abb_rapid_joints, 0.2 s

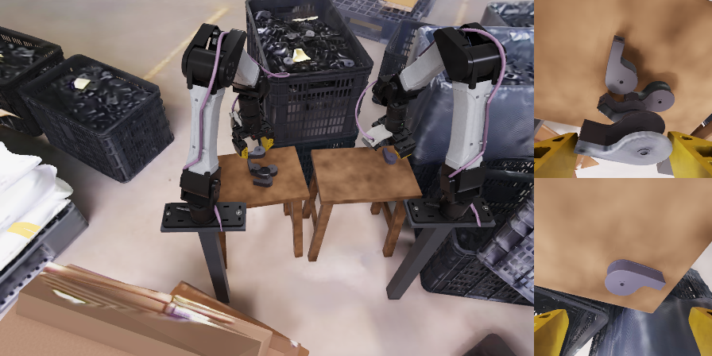R joints 17 116 55 -29 10 -98, 303 -252 476, 5 -16 -98, 91 41 -2, 88. L joints -21 114 61 -43 8 -48, 264 183 500, -16 -8 -98, 46 -89 -1, 62. Camera -521 161 1332, 63 -1 -78, -2 -100 0
T_ROB_R: MoveAbsJ [16.6,115.6,54.7,-28.9,10.0,-97.8], vmax, fine, tool0;
T_ROB_R: g_MoveTo 88.1;
T_ROB_L: MoveAbsJ [-21.2,114.5,60.7,-43.4,7.5,-48.5], vmax, fine, tool0;
T_ROB_L: g_MoveTo 62.2;

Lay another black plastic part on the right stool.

T_ROB_R: MoveAbsJ [16.7,113.5,55.6,-30.7,10.1,-97.7], vmax, fine, tool0;
T_ROB_R: g_MoveTo 88.7;
T_ROB_L: MoveAbsJ [-21.2,114.2,61.1,-43.2,7.5,-48.4], vmax, fine, tool0;
T_ROB_L: g_MoveTo 56.7;
